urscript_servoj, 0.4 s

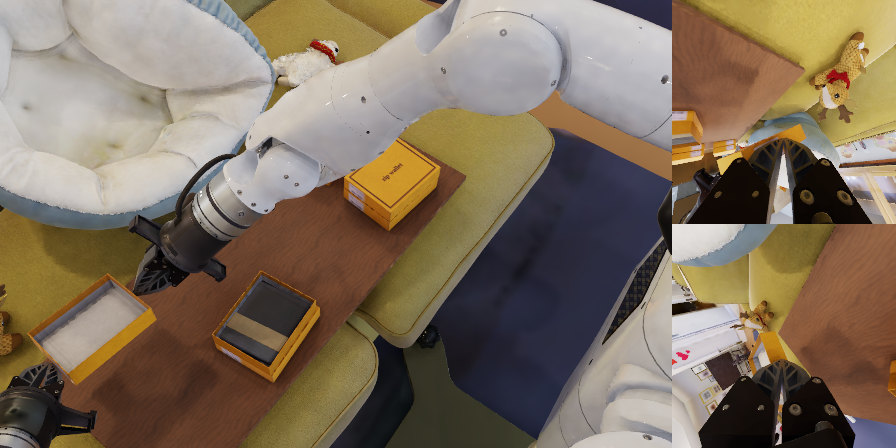R joints 16 -108 -83 -66 -99 27 7, 586 169 158, 41 66 -63, -62 -31 -73, 0. L joints 15 -29 15 -57 120 16 41, 595 319 166, 60 -58 -55, 79 55 28, 0. Camera 114 362 974, 32 -45 -83, -81 -59 0
servoj([0.2809, -1.8937, -1.4526, -1.1437, -1.7339, 0.4785, 0.1256]) # right
rq_move(255) # right
servoj([0.2631, -0.4986, 0.2609, -0.9962, 2.0972, 0.2850, 0.7175]) # left
rq_move(255) # left

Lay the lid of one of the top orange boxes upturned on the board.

servoj([0.0857, -1.9400, -1.5164, -0.9494, -2.0053, 0.3961, 0.2040]) # right
servoj([0.3736, -0.5722, 0.3304, -0.9494, 2.3329, 0.4927, 0.4330]) # left
